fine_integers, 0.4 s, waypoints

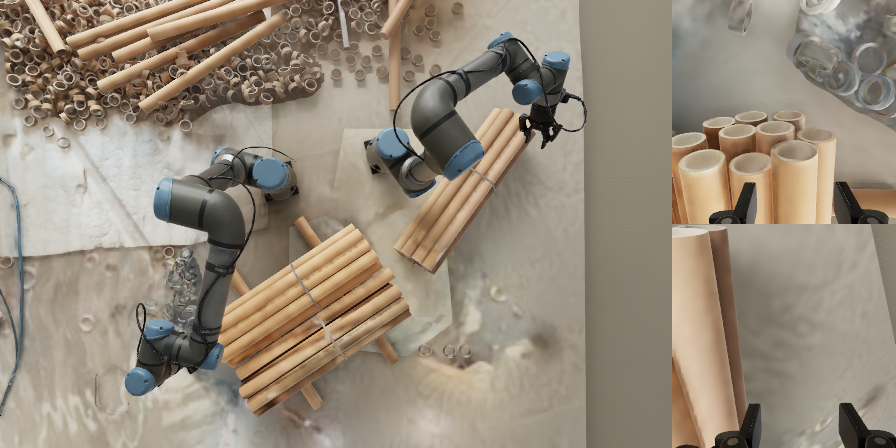R -125 -715 203, -66 -2 -75, -62 -55 56, 54. L -506 612 231, 1 -14 -99, 94 33 -3, 54. Camera -248 62 1624, 2 -1 -100, -25 -97 1
-12544,-71459,20345,23360,-12444,-8640,5372,-50568,61233,23089,17631,24826,-1649,5389

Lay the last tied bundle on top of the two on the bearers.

3170,-73951,18179,21467,-10952,-5824,5392,-50568,61233,23090,17640,24822,-1652,5392
